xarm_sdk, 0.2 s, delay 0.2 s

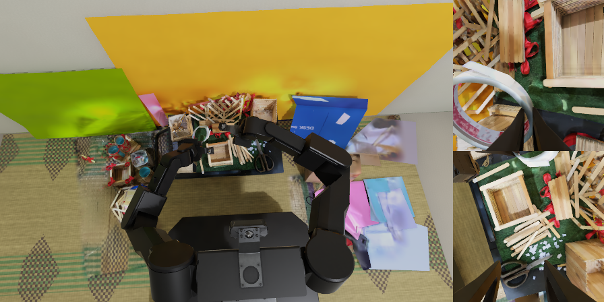R 479 -17 247, 19 25 -95, 96 -26 12, 43. L 519 153 117, 62 -35 -70, -75 -4 -66, 8. Camera 58 57 1240, 35 -2 -94, -6 -100 0
right.set_servo_cartesian([479.0, -16.5, 247.4, 172.6, -16.6, 77.0])
right.set_gripper_position(365)
left.set_servo_cartesian([519.2, 152.9, 117.2, -136.8, -16.9, -102.5])
left.set_gripper_position(65)

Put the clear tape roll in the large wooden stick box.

right.set_servo_cartesian([479.0, 16.9, 256.9, 173.4, -16.8, 77.3])
right.set_gripper_position(356)
left.set_servo_cartesian([503.4, 120.8, 133.5, -111.9, -5.6, -114.0])
left.set_gripper_position(0)
